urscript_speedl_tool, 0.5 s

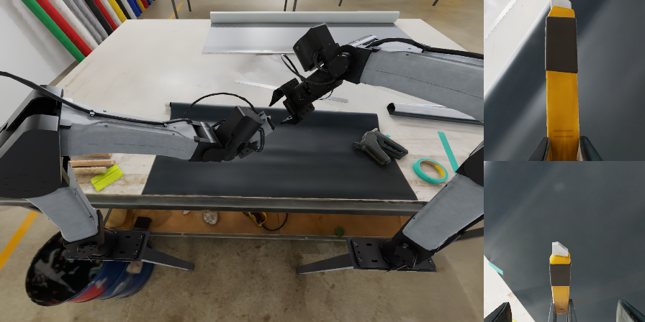R 110 364 431, -44 83 34, 57 55 -61, 62. L 15 428 403, 29 55 78, 55 58 -61, 17. Camera 557, -1 83 56, 100 1 0

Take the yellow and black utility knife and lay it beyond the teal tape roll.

speedl(in_tool([-0.014, -0.007, 0.089, 0.00, 0.00, 0.00]), a=5) # right
rq_move(93) # right
speedl(in_tool([0.000, 0.000, 0.000, 0.00, 0.00, 0.00]), a=5) # left
rq_move(255) # left
